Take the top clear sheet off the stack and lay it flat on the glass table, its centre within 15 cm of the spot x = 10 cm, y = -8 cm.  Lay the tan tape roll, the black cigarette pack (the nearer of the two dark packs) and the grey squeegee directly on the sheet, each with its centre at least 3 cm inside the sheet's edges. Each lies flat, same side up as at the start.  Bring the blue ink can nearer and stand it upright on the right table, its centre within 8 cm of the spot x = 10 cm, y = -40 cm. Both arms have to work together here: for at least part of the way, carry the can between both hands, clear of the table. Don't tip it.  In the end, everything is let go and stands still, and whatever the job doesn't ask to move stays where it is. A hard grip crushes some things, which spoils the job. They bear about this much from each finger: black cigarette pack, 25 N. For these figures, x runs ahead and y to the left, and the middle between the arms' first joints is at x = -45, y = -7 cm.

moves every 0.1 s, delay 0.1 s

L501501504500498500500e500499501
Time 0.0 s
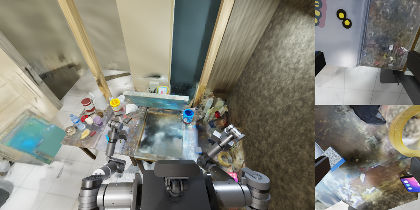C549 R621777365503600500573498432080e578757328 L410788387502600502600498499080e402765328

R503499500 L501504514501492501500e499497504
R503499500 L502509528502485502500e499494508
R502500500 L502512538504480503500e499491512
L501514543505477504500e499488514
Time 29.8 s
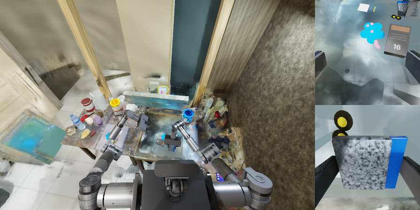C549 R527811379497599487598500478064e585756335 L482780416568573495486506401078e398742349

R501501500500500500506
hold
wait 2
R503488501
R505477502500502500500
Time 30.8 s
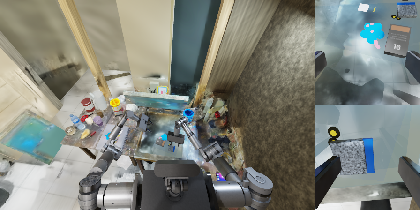C549 R534802381498599487596498470057e588754338 L482780416568573495486506401078e398742349

R513490507501504500494
R504497503
hold
hold
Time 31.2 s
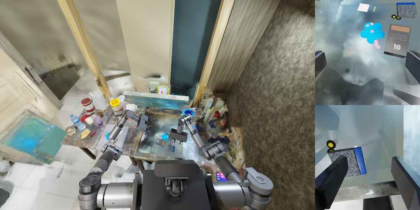C549 R540797385497599488593499464043e591753340 L482780416568573495486506401078e398742349

R500498501500502500500e499500499
R501494504502507501500e498502497
R503488508504513502500e497506494
R508483512506519503500e496508490
R515479515507527504500e496510487
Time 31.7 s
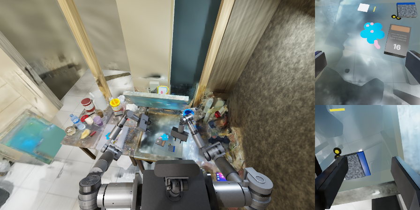C549 R542793388494600493587502450043e591754339 L482780416568573495486506401078e398742349

R526478516507534506500e496512485
R539478516506540507500e496513483
R554482513504546506500e496513482
R568487505502552507500e496514481
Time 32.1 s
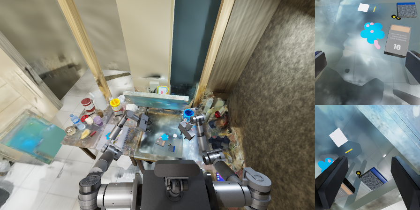C549 R556784395488599509547513413043e589759333 L482780416568573495486506401078e398742349

R578495494500555507500e497514479
R587504481498558506500e498514479
R590511466495560505500e499513479
R588517452493560505500e500512481
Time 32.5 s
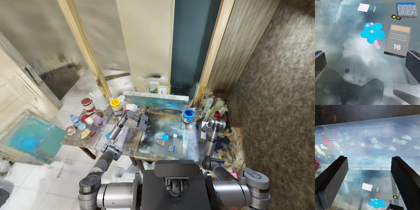C549 R591782391492598517463513408043e588764325 L482780416568573495486506401078e398742349

R580520440491557504500e500511481
R567521434490552503500e500510483
R553519435491546502500e501509484
R538515442492537501500e501507487
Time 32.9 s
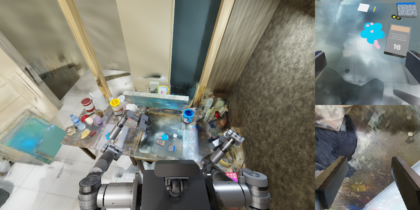C549 R623790367499600508406502465043e588768318 L482780416568573495486506401078e398742349

R526511453494528501500e501505490
R514506472496516501500e501503494
R505503490498505500500e500501498
R501501498
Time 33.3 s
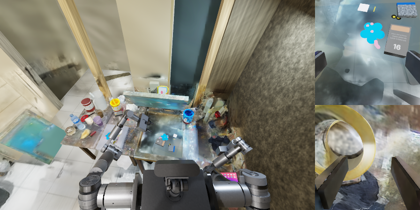C549 R633794351499600500400499498043e588770314 L482780416568573495486506401078e398742349

hold
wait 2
R499506500
R498512500
R497514499
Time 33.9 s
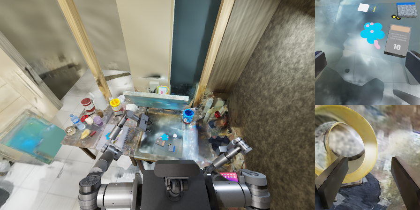C549 R633795351500600500400500499043e587771313 L482780416568573495486506401078e398742349

R497511499
R498512499
R499514499e503507487
R499515499e506508486
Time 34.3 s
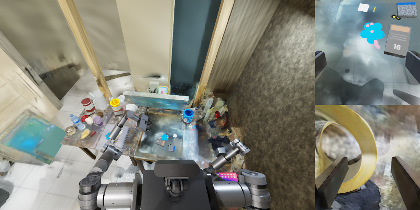C549 R632800351500600500400500499043e585771310 L482780416568573495486506401078e398742349

R502509498
R501509498
R500512500
R499514499e506507486
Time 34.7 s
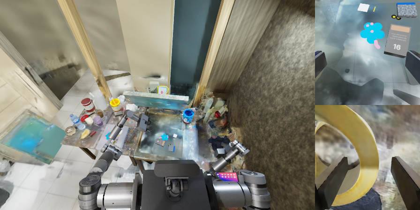C549 R632805350500600500400500499043e586774306 L482780416568573495486506401078e398742349

R499508499500500501467e508506490
R502503498500500500467
R500501499500500500485
R500500499500500500491
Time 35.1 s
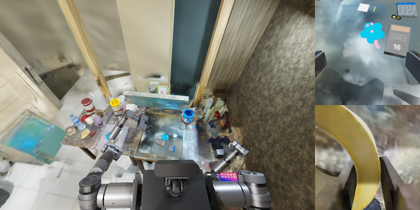C549 R632808350499600500400499499019e588775303 L482780416568573495486506401078e398742349

R500500500500500500491
R500500500500500500491
R500489501
R499478502
R496472516500495499490
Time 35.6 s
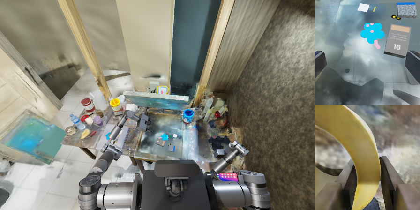C549 R632807350498600499400498499018e588775303 L482780416568573495486506401078e398742349

R493471528501490499490
R494475529501491500490
R495481524501493500490
R497489514501496499490
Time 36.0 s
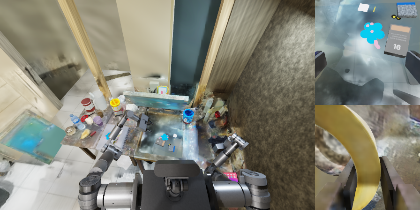C549 R629795359499600499401499488018e592771314 L482780416568573495486506401078e398742349

R499496504
hold
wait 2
R497489508500497500490
R494478516500494500490
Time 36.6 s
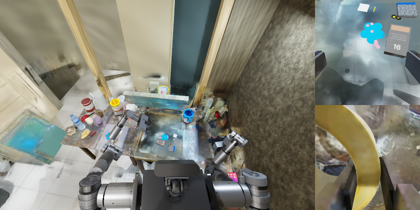C549 R628793361500600500401500485018e592770317 L482780416568573495486506401078e398742349

R492475524500492500490
R490477526500491500490e493479527
R494486517501494500490e491485517
R496495507
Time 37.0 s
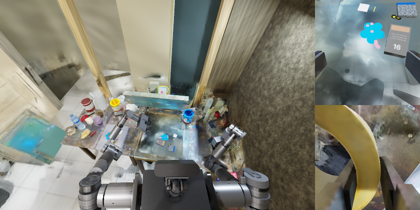C549 R625784370500600499403500474018e593764326 L482780416568573495486506401078e398742349

hold
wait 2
R497499505500498500490e499499501
R488497517502492499490e498497503
R475495533504485498490e496495506
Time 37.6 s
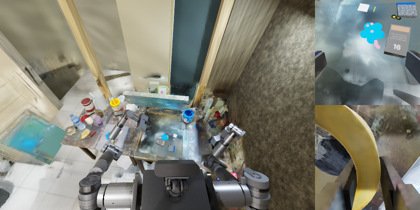C549 R623783372500600500405500470018e592762328 L482780416568573495486506401078e398742349

R460494546504478498490e495492509
R446494552505473498490e494490511
R434495552505470497490e493488512
R422498548504468498490e492487514
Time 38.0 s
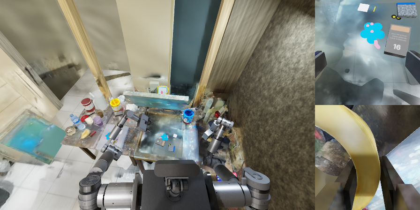C549 R608781389501600507417504444018e590760330 L482780416568573495486506401078e398742349

R415503539502468498490e492485515
R415509527500470498490e493485515
R422515515498474498490e494485514
R431520506496477498490e494485514
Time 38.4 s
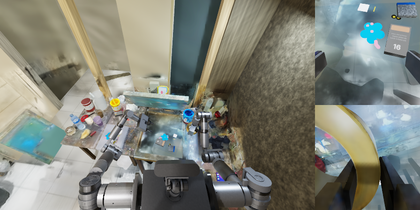C549 R569784406498600510455508411018e587754336 L482780416568573495486506401078e398742349

R444523499495482498490e495486512
R458523495495487498490e496488511
R470521494495490498490e498489509
R482516494496494498490e498492507
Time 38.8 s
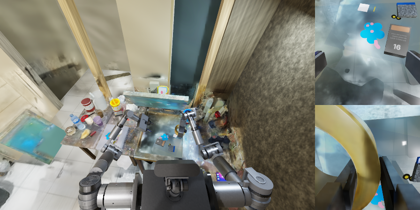C549 R547794405498600502479501402018e585749341 L482780416568573495486506401078e398742349

R491509497498497498490e499495504
R497503499e499497502
hold
hold
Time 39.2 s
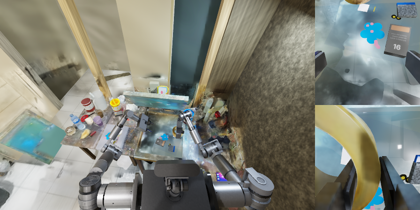C549 R543797404500600499483499401018e585747343 L482780416568573495486506401078e398742349

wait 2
R500506500
R500512500
R500513500
R501513500
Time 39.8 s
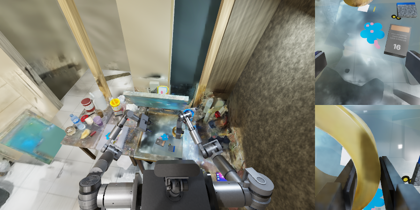C549 R543800404500600499483500401018e585748342 L482780416568573495486506401078e398742349

R501514499
R500513499
R500509499
R501506499
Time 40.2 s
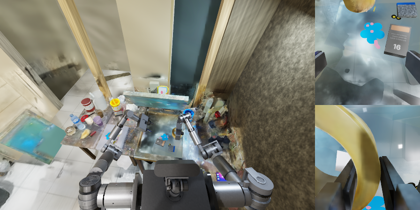C549 R542805404500600499483499401018e585749341 L482780416568573495486506401078e398742349

R500503500500500500522
R500501500500500500522
R500500500500500500509
hold
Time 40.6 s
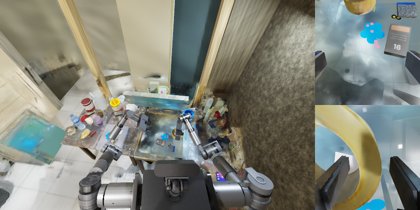C549 R542806404500600499483499401040e585750341 L482780416568573495486506401078e398742349

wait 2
R500488500
R500476500
R510467510502495499500
R520464518504492498500
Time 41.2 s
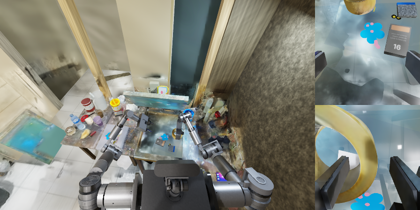C549 R544800404501600499485499401040e585748342 L482780416568573495486506401078e398742349

R527467524505491497500
R530469527505489497500
R532469528505489496500
R531470527505490496500
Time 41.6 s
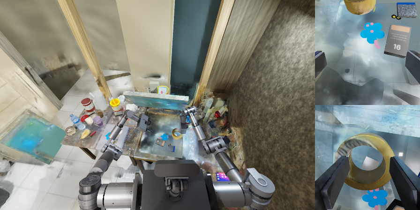C549 R554787414504600506501506400040e591742348 L482780416568573495486506401078e398742349

R527474523505491497505
R523478518504493498505e507492506
R513488510502497499500e500497502
R501497502
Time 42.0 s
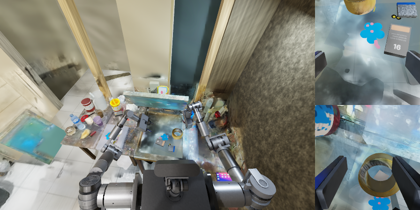C549 R564778422507599512514511402044e596737352 L482780416568573495486506401078e398742349

hold
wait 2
R501499502501499500500e500500500
R502498506502495500500e499502499
R505498511503491500500e499504497
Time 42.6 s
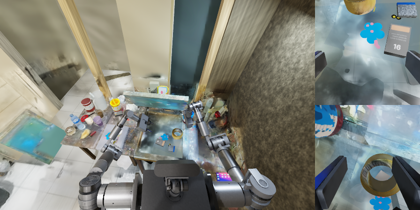C549 R565776423507599514516513402044e596737352 L482780416568573495486506401078e398742349

R508497515505489500500e499506496
R511496517506487499500e499508495
R515496519507485498500e498509494
R519496519507485497500e498509493
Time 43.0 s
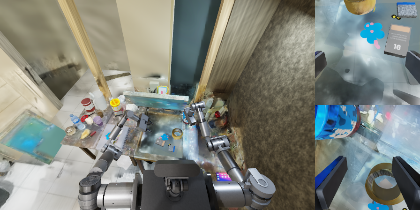C549 R569774431505597523534520408044e595739351 L482780416568573495486506401078e398742349

R523497518507486496500e499509493
R525498516506488495500e499509493
R526499513505489494500e499507494
R523500510504491495500e499506495
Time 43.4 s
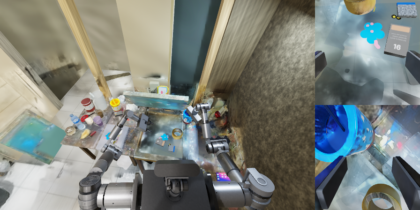C549 R579773439506594534555525420044e595743348 L482780416568573495486506401078e398742349

R518501507502494496500e499505496
R511501504501497498500e500502498
R503500501e500502499
hold
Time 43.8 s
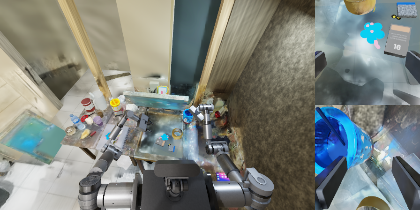C549 R586773442507592538562525426044e594744347 L482780416568573495486506401078e398742349

hold
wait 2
L503501501500499500500e501502499
L513506506500495499500e505505498
L526511511500491498500e511508497
